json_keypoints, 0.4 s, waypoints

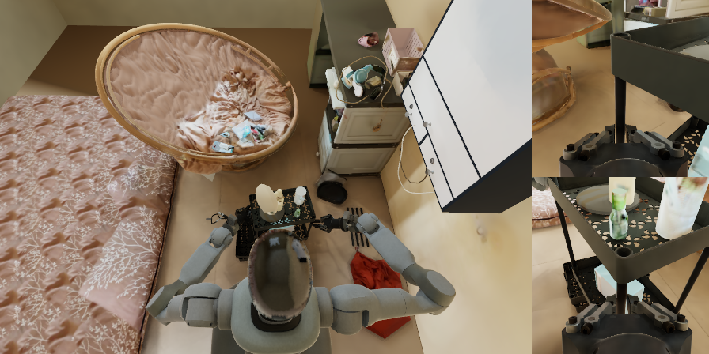R 440 -196 349, 24 77 -60, 95 -31 0, 13. L 552 111 307, 78 -43 -45, -48 -88 0, 13. Camera -101 28 1654, 53 1 -85, 2 -100 0
{"right": {"points": [411.1, -287.4, 420.6, 424.5, -190.5, 349.2, 456.1, -200.6, 349.0]}, "left": {"points": [458.4, 163.2, 360.5, 544.4, 96.7, 307.1, 560.4, 125.6, 307.0]}}

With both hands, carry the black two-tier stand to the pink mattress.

{"right": {"points": [346.7, -125.4, 421.4, 367.6, -30.2, 350.6, 386.6, -36.6, 350.5]}, "left": {"points": [412.9, 320.1, 362.8, 500.2, 256.4, 309.6, 510.5, 273.6, 309.7]}}
